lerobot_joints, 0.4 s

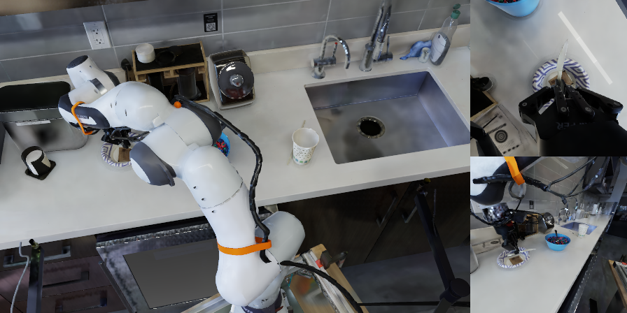R joints 23 39 -9 -79 -1 106 -19, 643 166 53, -20 -15 -97, -57 82 -1, 10. Camera -343 236 1197, 54 -27 -80, -45 -90 0
{"j1.pos": 22.7, "j2.pos": 39.5, "j3.pos": -8.7, "j4.pos": -79.5, "j5.pos": -1.0, "j6.pos": 106.1, "j7.pos": -19.2, "grip.pos": 11}

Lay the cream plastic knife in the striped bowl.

{"j1.pos": 22.6, "j2.pos": 41.2, "j3.pos": -8.1, "j4.pos": -78.7, "j5.pos": 0.1, "j6.pos": 107.4, "j7.pos": -18.9, "grip.pos": 0}
